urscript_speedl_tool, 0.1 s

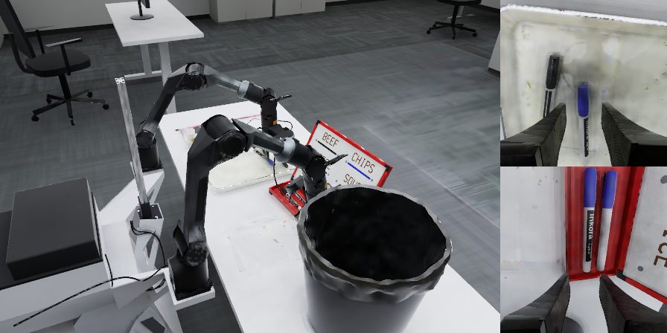R 201 752 858, 27 96 10, 81 -28 51, 31. L 73 785 1271, 7 100 6, -85 9 -52, 36. Camera 840, 0 55 83, 100 1 0

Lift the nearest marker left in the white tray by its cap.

speedl(in_tool([-0.001, -0.001, 0.003, 0.00, 0.00, 0.00]), a=5) # right
rq_move(173) # right
speedl(in_tool([0.000, 0.000, 0.000, 0.00, 0.00, 0.00]), a=5) # left
rq_move(163) # left
